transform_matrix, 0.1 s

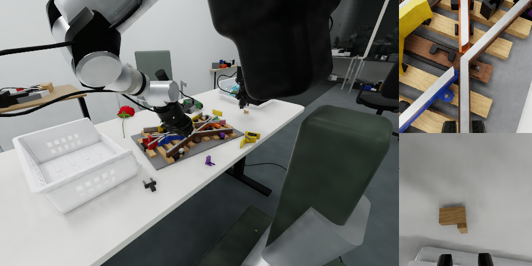R 278 -456 63, 19 -33 -92, 89 46 2, 25. L 236 77 71, 11 -49 -86, -97 -22 1, 14. Camera -295 509 447, 62 -62 -48, -70 -71 0
right matrix: -0.420 0.887 0.192 0.278 0.823 0.461 -0.331 -0.456 -0.382 0.019 -0.924 0.063; gripper: 0.025
left matrix: 0.196 -0.975 0.108 0.236 -0.841 -0.224 -0.493 0.077 0.504 0.005 -0.863 0.071; gripper: 0.014

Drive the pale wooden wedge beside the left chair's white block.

right matrix: -0.452 0.870 0.198 0.279 0.800 0.493 -0.342 -0.459 -0.395 0.003 -0.919 0.061
left matrix: 0.197 -0.974 0.109 0.236 -0.841 -0.224 -0.492 0.077 0.504 0.005 -0.864 0.071
